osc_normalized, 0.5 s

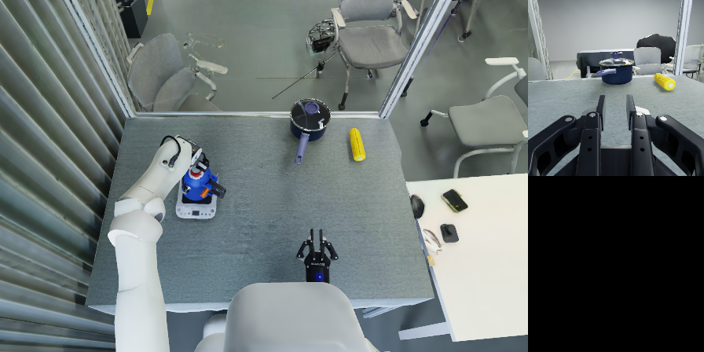R 410 -186 132, 100 -7 7, -6 -100 -4, 27. L 618 220 268, 39 8 -92, 49 82 29, 20. Camera 45 15 1211, 48 -3 -88, -3 -100 1

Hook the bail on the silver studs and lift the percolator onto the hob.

[0.000, 0.000, 0.000, 0.000, 0.000, 0.000, 0.40, 0.021, 0.038, -0.055, 0.000, 0.000, 0.000, 1.00]
